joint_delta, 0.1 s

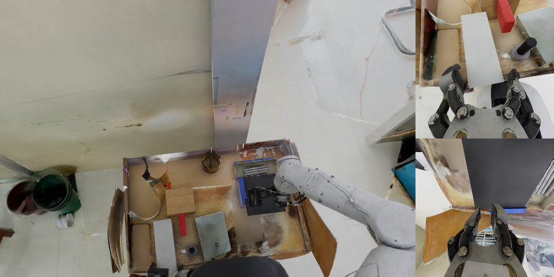R joints 16 -47 -38 -91 -15 -42 56, 385 -255 120, -14 0 -99, 99 2 -14, 23. L joints 110 -46 -31 -110 48 51 23, 187 178 31, 84 -8 -53, -10 -99 -1, 94. Camera 185 26 1280, 38 -3 -93, -8 -100 0

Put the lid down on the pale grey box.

R500500500500500500500501 L512492481505505487497495
